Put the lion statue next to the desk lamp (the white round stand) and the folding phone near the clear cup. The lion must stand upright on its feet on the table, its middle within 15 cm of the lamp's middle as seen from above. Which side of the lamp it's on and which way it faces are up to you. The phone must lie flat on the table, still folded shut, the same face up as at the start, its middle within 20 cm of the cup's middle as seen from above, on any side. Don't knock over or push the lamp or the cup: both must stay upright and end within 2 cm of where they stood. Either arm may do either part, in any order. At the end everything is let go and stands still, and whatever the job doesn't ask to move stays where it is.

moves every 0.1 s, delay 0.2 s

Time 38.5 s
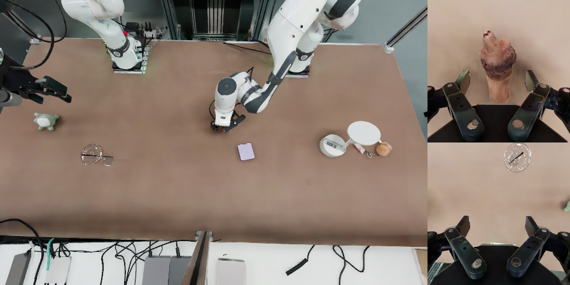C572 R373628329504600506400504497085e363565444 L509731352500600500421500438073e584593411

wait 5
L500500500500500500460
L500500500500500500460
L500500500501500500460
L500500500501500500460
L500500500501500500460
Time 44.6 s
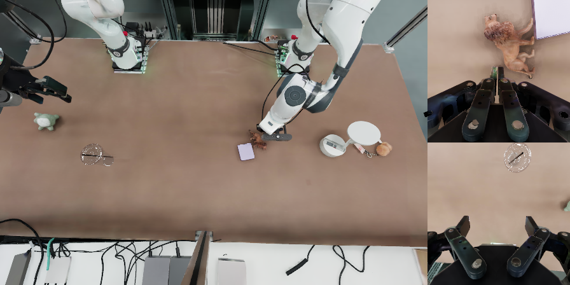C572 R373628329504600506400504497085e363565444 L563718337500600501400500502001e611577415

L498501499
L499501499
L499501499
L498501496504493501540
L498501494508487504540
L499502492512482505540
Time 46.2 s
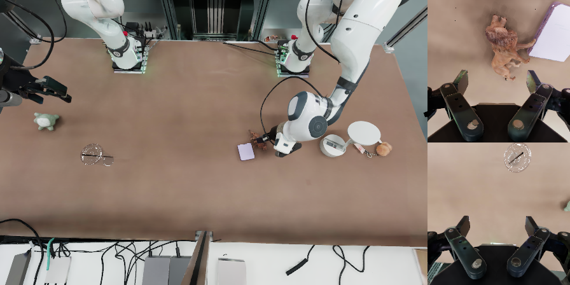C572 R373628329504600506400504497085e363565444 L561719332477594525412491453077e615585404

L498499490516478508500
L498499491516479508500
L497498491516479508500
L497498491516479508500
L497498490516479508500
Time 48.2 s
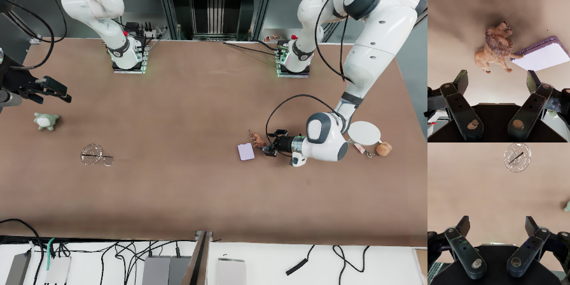C572 R373628329504600506400504497085e363565444 L560719326446576535446500416077e624595394

hold
L502511499
L503519498
L504523497
L504526496
L505526494
L505523494
L505518494497501499500
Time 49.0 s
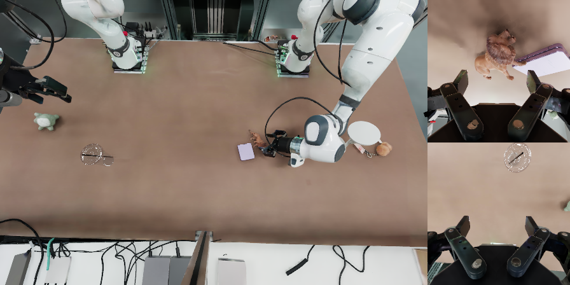C572 R373628329504600506400504497085e363565444 L560724327445575537446502416077e624598392

L504516495496501499500
L505514495496502499500
L505515496496502499500
L504513496496502499500
L504513496496503499500
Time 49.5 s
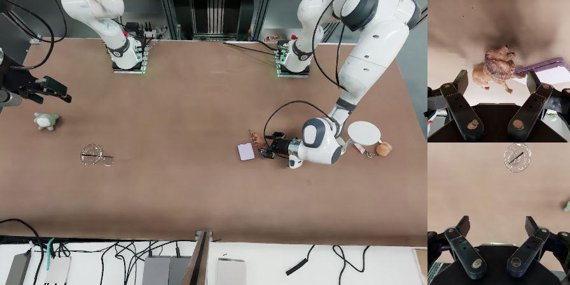C572 R373628329504600506400504497085e363565444 L560728326445575537447503415077e624601390

L504513496496503499500
L504511496496503499500
L505511496496503499500
L505509496496503499500
L505508497496503498500
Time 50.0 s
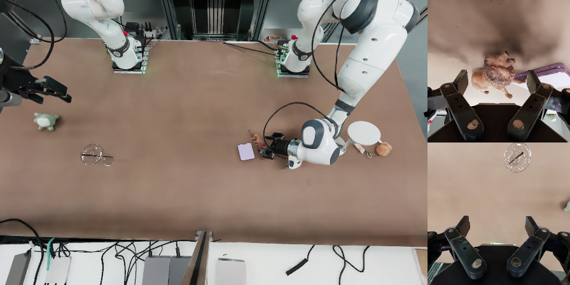C572 R373628329504600506400504497085e363565444 L560730326445575537448503415077e625602389

L505508497496503498500
L505508497496503498500
L504507498496502498500
L503505499497502499500
L502503501
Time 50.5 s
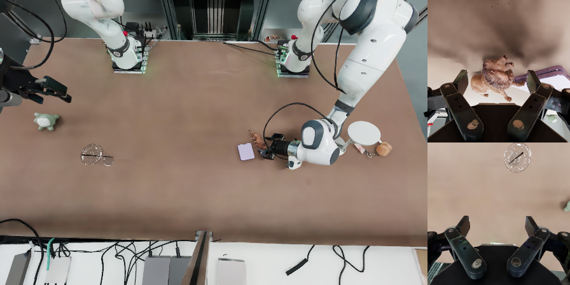C572 R373628329504600506400504497085e363565444 L561731325445576536447502415077e624603389

L502501502
L502501502500500499460
L502500502500500499460
L501500502500500499460
L501500503500500499460
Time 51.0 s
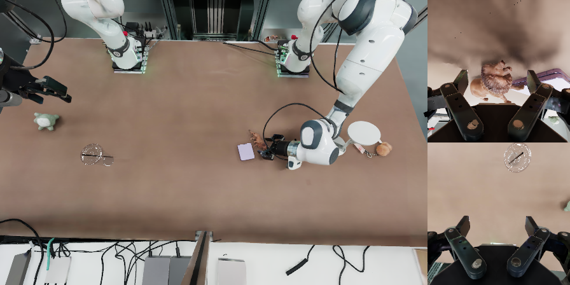C572 R373628329504600506400504497085e363565444 L561733325446577535446500416069e624603389

L501500503500500499460
L501500503500500499460
L501500503500500499460
L501500503
L501500503
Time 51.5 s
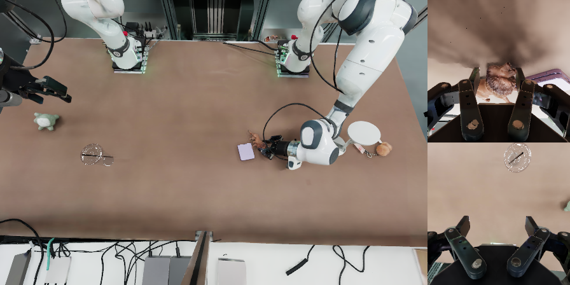C572 R373628329504600506400504497085e363565444 L561733325446577535446500416048e623603389

L501500503
L501500502
L501500502
hold
hold
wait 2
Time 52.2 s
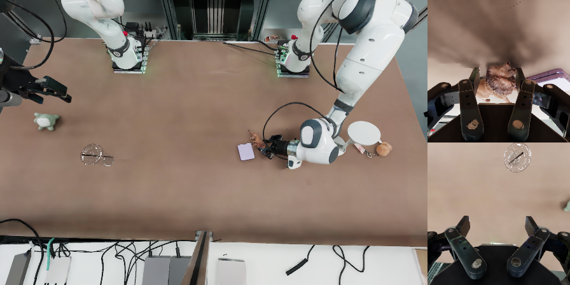C572 R373628329504600506400504497085e363565444 L561733326447577535445500416048e623602389

L500494500
L501488500
L503476500
L505464500
L508457501497503495490
L511455503494507489490
L515456505492509484490
L515459507490510481490
L517464507489511480490
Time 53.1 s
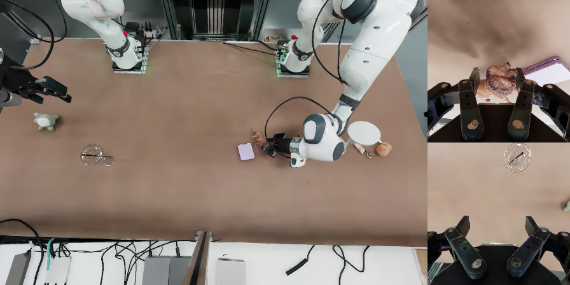C572 R373628329504600506400504497085e363565444 L564725325454582533441500419048e622596394

L519468507488511480490
L522473506488510481490
L525476506488510481490
L528479506487510481490
L528481506487510481490
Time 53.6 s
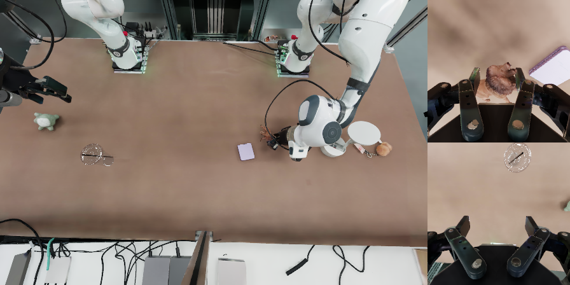C572 R373628329504600506400504497085e363565444 L571715328482595525429506429048e616584405

L528482507487510481490
L528483508487510481490
L529484508487510481490
L529485507487509481490
L530487507487509481490
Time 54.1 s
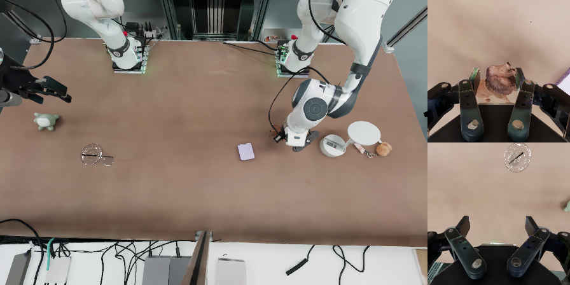C572 R373628329504600506400504497085e363565444 L582711330511599509421514440048e612577415

L530487507487509481490
L530488506487510481490
L530488506487510481490
L530489505487510481490
L530489505487510482490
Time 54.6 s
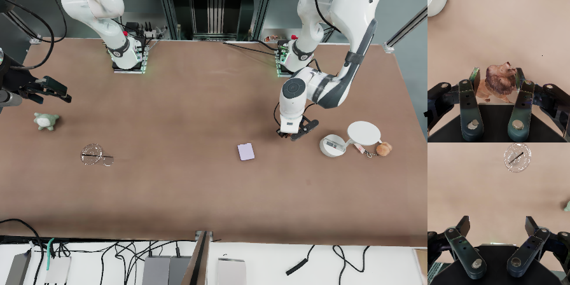C572 R373628329504600506400504497085e363565444 L593709333537592489418527450048e611572423

L530489504486509482490
L531489504486509481490
L532489503486509481490
L533488503486509480490
L533487502485509479490
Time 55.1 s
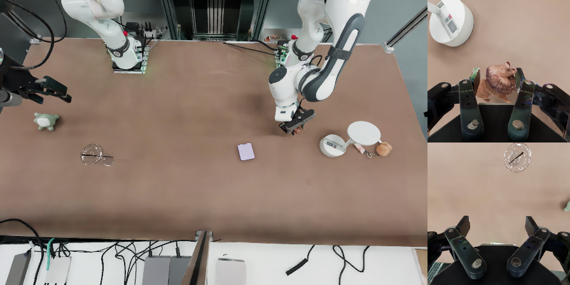C572 R373628329504600506400504497085e363565444 L604710336554578468418539458048e610571427

L533487500485509479490
L532489499484509478490
L531492498484509478490
L528499495484509479490
L523505493485508480490
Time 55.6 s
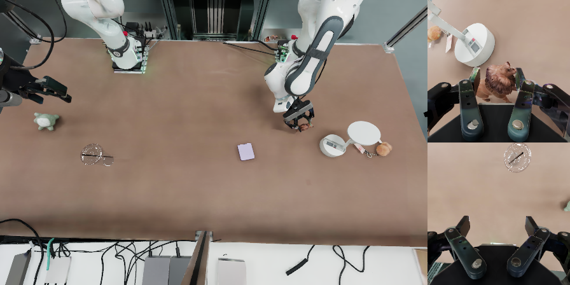C572 R373628329504600506400504497085e363565444 L615710340563557447423553464048e608571427

L517506490487506484490
L511507488491502489490
L507506486493500493490
L506502483494499496490
L504499481494499497490
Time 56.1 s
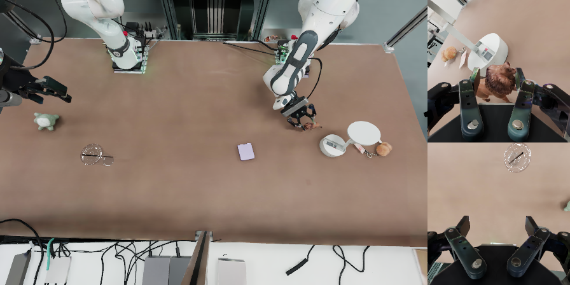C572 R373628329504600506400504497085e363565444 L622714344566539435430562466047e602575422

L504497480494498497490
L503498481494498497490
L503500482494498497490
L503501482494498497490
L503499482495499497490
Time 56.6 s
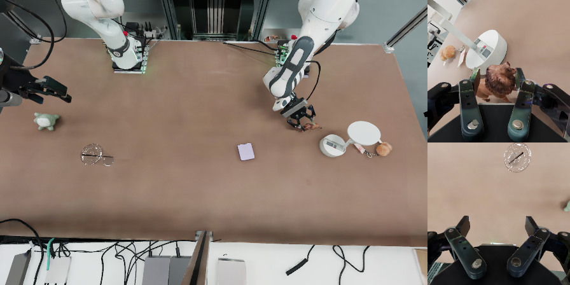C572 R373628329504600506400504497085e363565444 L623717344566538435430563466047e601578419

L502496482495499497490
L502494482495499497490
L502492482494498498490
L502492482494498498490
L501494484495498498490
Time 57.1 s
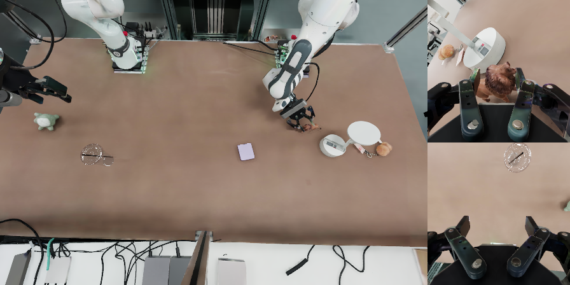C572 R373628329504600506400504497085e363565444 L623719343566537435430563466047e600579417

L500498490497499498490
L500501496
hold
L500500502
L500498502
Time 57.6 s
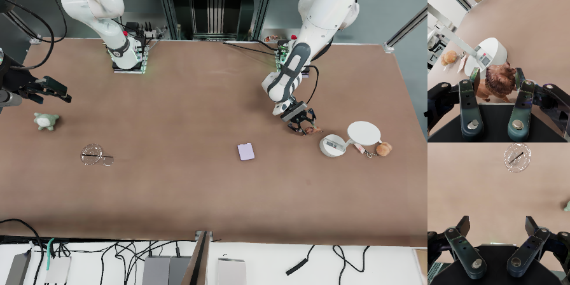C572 R373628329504600506400504497085e363565444 L624717339567533434432562462047e599581415

L500497501
L501497501
L501497501
L500497501
L500497501
L500497501
L500497501
L500501502
L500504502499500499490
L500506502
L500509502498499499490
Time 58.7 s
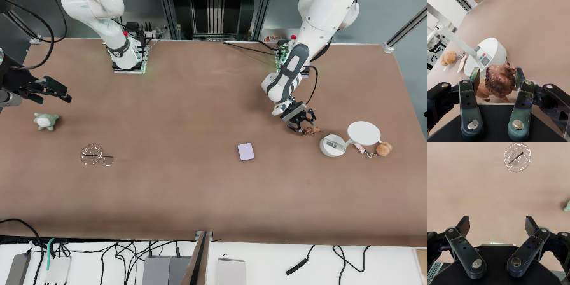C572 R373628329504600506400504497085e363565444 L624717338567532434432563461047e598581415

L500512502497499498490
L500513503497499498490
L499515502497499497490
L498515501498499498490
L498515500
L499514501
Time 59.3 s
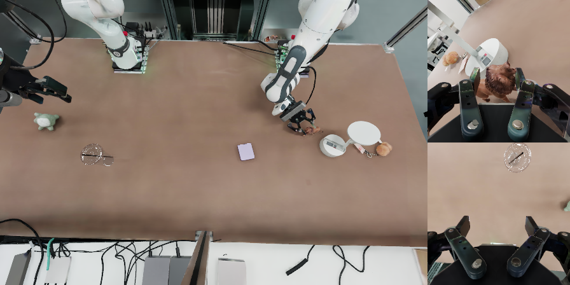C572 R373628329504600506400504497085e363565444 L624718339568529433433562459047e596582414

L499512501
L499510501
L499509501
L499509501
L500509502
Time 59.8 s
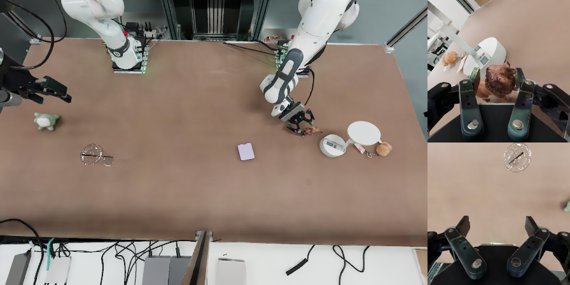C572 R373628329504600506400504497085e363565444 L624719339568529433433562459047e595584413

L500509502
L499507502
L499505502
L499502501
L500502501
L500502501
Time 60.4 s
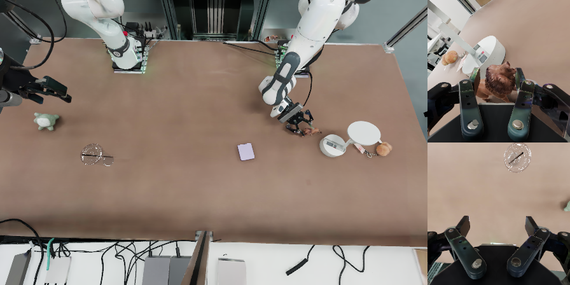C572 R373628329504600506400504497085e363565444 L623721339569527433435563458047e594586411

L500502501
L500502501
L500502501
L500502501
L500502501
L500502501
L500502501
L500501501
L500500501
L500500501501500501523
L500500501501500501523
L500500501501500501523
L500499500500500500518
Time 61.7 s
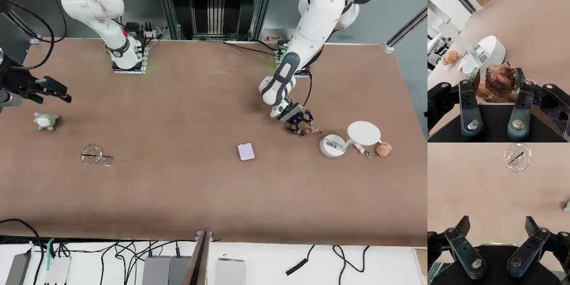C572 R373628329504600506400504497085e363565444 L623721339569527433434563458050e594586411

L503494498499500498506
L504493498
L504493498
L503493498
L502493498
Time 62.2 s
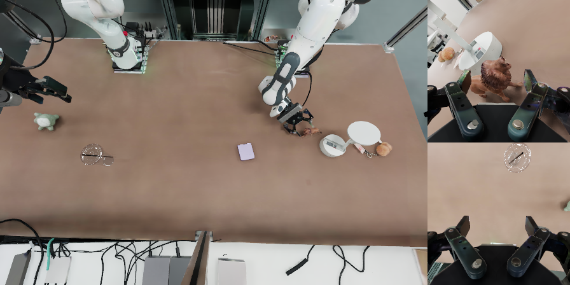C572 R373628329504600506400504497085e363565444 L623723340568530433433562459070e594586411

L501495499
L500496499
L499497500
L499498500
L499498500
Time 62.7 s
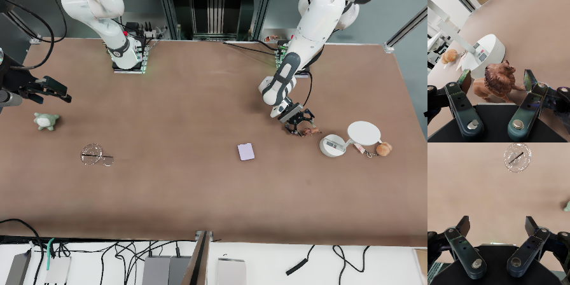C572 R373628329504600506400504497085e363565444 L624721339569528433434563458070e594586411

hold
hold
hold
hold
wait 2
L497499504
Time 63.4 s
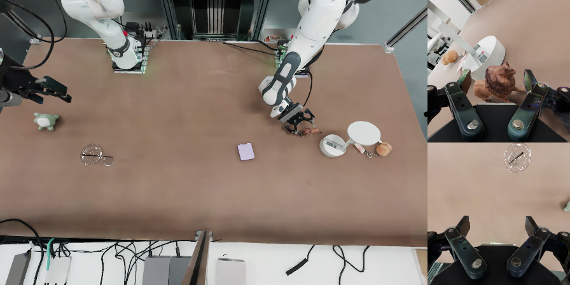C572 R373628329504600506400504497085e363565444 L623721339569528433435563458070e594586411

L494498506
L488496510
L483494514
L475491517
L469489519
L461487516502500505500
L455487513505500509500
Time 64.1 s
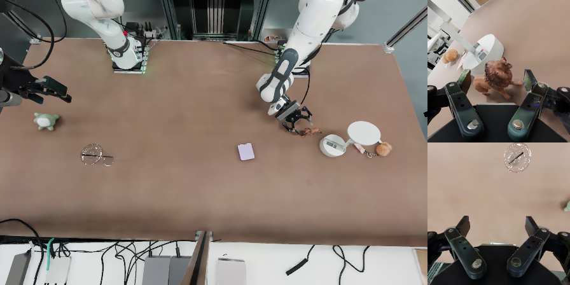C572 R373628329504600506400504497085e363565444 L619720342569528433434563459070e593584414

L454487510508500512500
L453488502510499515500
L453490496511499516500
L453492491511499517500
L453496484511499517515
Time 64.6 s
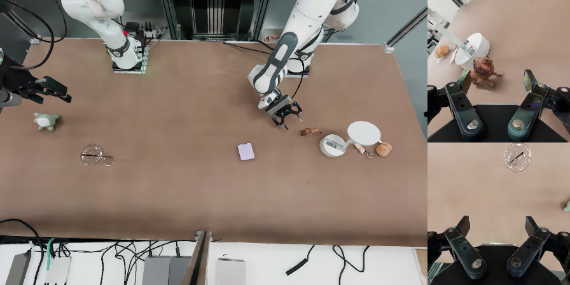C572 R373628329504600506400504497085e363565444 L603715346565539435428559464070e595579421

L453499480511498517515
L454501476511498517515
L454503473511498517500
L454504471511499517500
L454504470511499516500
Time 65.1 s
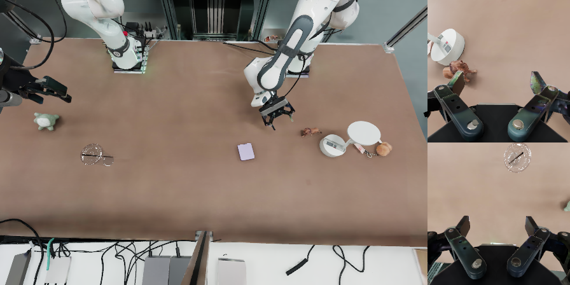C572 R373628329504600506400504497085e363565444 L586712342555559441417548471085e600574426

L453504470511499516500
L452505469511499516500
L452508468511499516500
L451512467512498517500
L451517466512498517500
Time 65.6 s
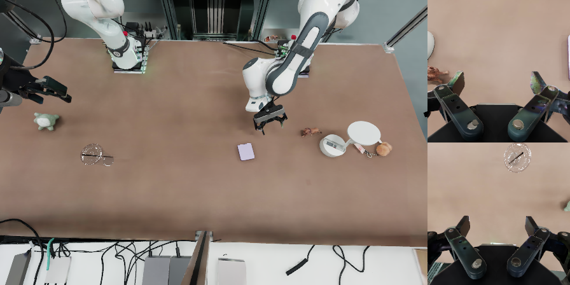C572 R373628329504600506400504497085e363565444 L571709333542575450409535476085e602574424

L450519465512499517500
L451525465512499517500
L450529465512499517500
L451532465511498517500
L457539468512498518500
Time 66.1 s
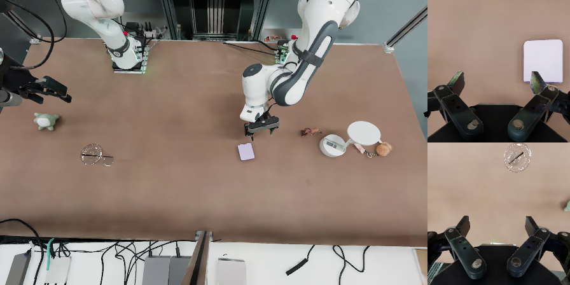C572 R373628329504600506400504497085e363565444 L555709325527588461404521481085e602578418

L463543472513498519500
L472542477512498517500
L481540481508498512500
L487536485505498508500
L488532489503498506500
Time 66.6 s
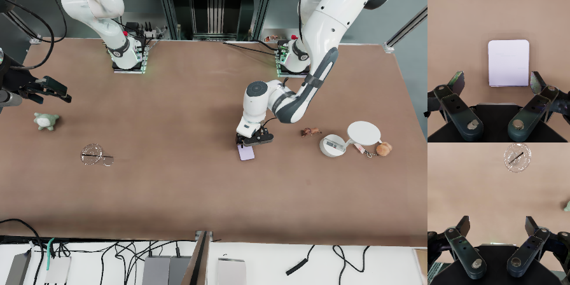C572 R373628329504600506400504497085e363565444 L544718318511596473402506483085e602586407

L488527492502498505500
L490524492501498504500
L492522491501498503500
L494522490501498503500
L494521490500498502500
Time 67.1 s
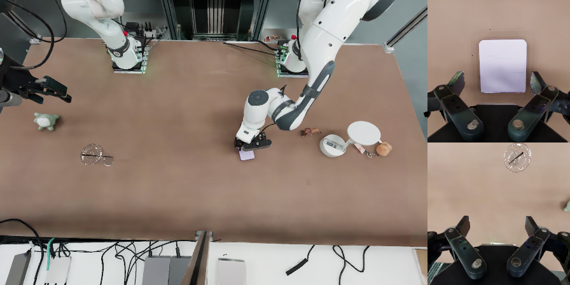C572 R373628329504600506400504497085e363565444 L542725317507597476402503483085e602591402

L494521489500498502500
L495521489500498502500
L495518489500498502500
L496516488499498502500
L496515488499498502500
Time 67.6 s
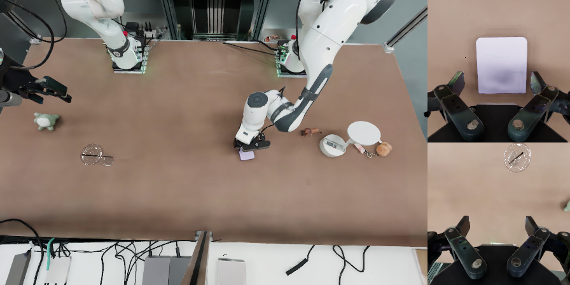C572 R373628329504600506400504497085e363565444 L541727318506597477402502483085e602592401

L496514489499498502500
L496514489
L496514489
L497513490
L497510493
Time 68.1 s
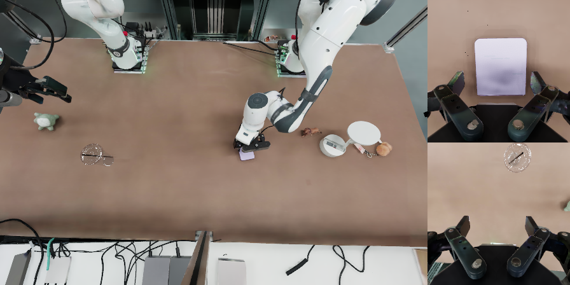C572 R373628329504600506400504497085e363565444 L541728317506597477402502483085e602593400

L498505496
L499500498
L500496500
L501495501
L502496502
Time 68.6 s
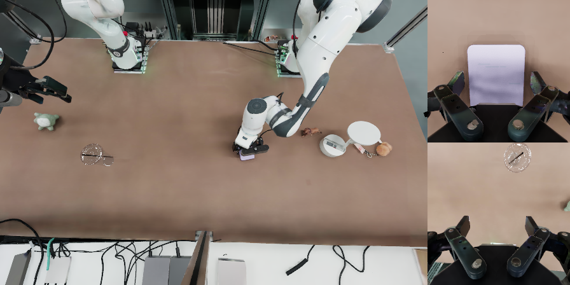C572 R373628329504600506400504497085e363565444 L540732314504597477402500481085e601597397

L503496502
L503497502
L503497502
L503497502
L503497503
L503498503
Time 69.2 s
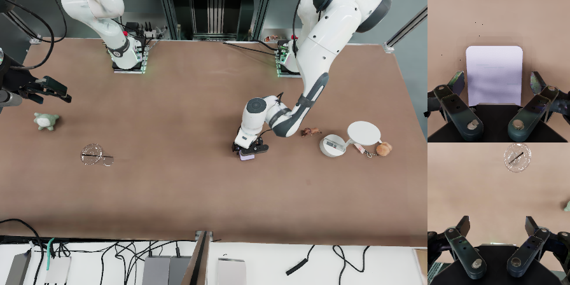C572 R373628329504600506400504497085e363565444 L540732314504597476402500481085e601596397

L504499504
L503500504
L503501503
L502500502
hold
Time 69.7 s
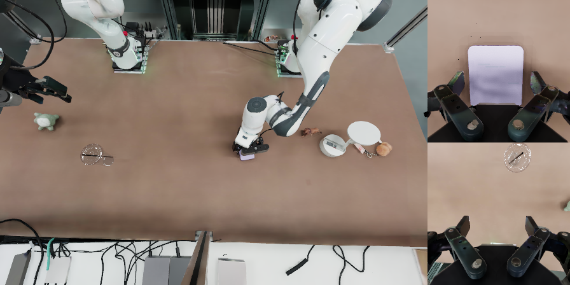C572 R373628329504600506400504497085e363565444 L540731314505597476402500481085e601596398

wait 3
L500504498
L500506497
L500506497
L499509497
L498511498
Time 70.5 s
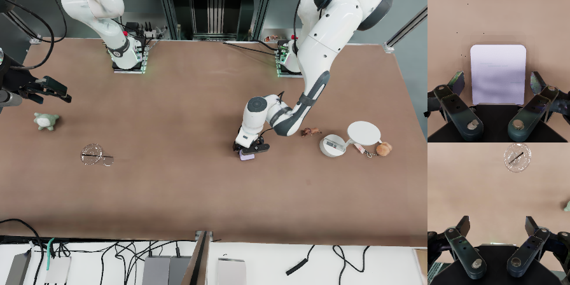C572 R373628329504600506400504497085e363565444 L541731315505597476402501481085e601595398

L497512498
L496513498
L495513497
L494513497
L494512496
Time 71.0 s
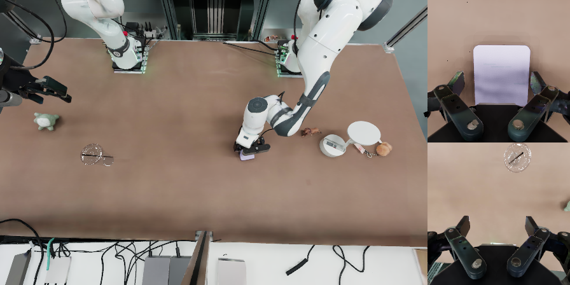C572 R373628329504600506400504497085e363565444 L542732315506597476402501481085e601596398

L493510496
L493509496
L493509495
L493509495
L493509495
L493509495
L493509495
L493509495
L493509495
L493509495
L493509495
L493509495
L493504495
L494499495
L493499495
L492498495
L492499495
L492499496
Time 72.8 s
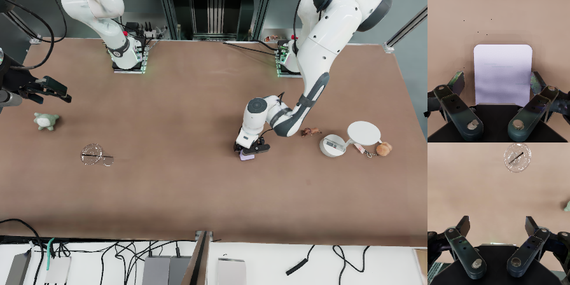C572 R373628329504600506400504497085e363565444 L542733315506597476402502481085e601596398

L493500496
L494500496
L495501496
L495501496
L495501497
L496502498
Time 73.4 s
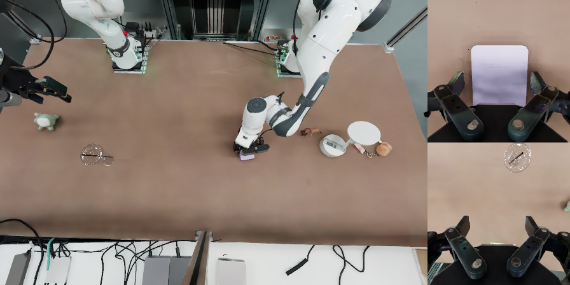C572 R373628329504600506400504497085e363565444 L541732314506597476402501481085e601596398

L497502499
L498502501
hold
hold
L499499501
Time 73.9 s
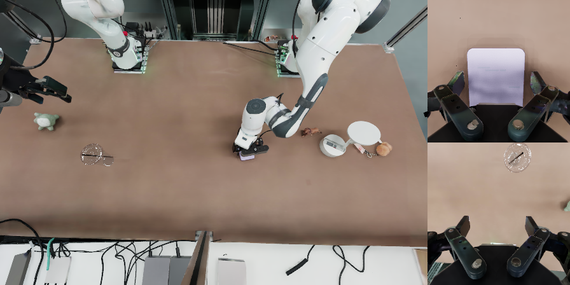C572 R373628329504600506400504497085e363565444 L540733313505597476402501481085e600597397

L500498501
hold
hold
hold
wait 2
L501500501
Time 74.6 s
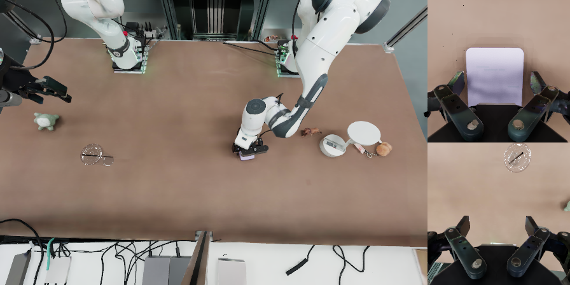C572 R373628329504600506400504497085e363565444 L540733314505597476402500481085e600597397

L502501501
L502503501
L502505501
L502506501
L502508501
L502508501
L502508500
L501507500
L501506499
L501505499
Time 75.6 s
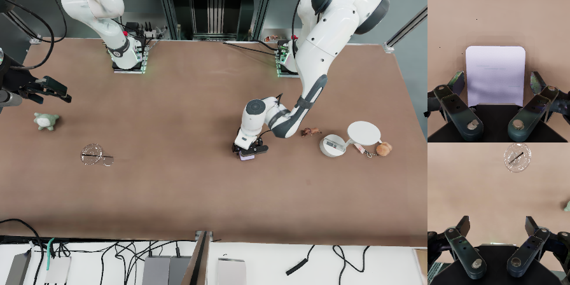C572 R373628329504600506400504497085e363565444 L540734314505597477402501480085e600598397

L501504498
L501504498
L501504498
L501503498
L500502498
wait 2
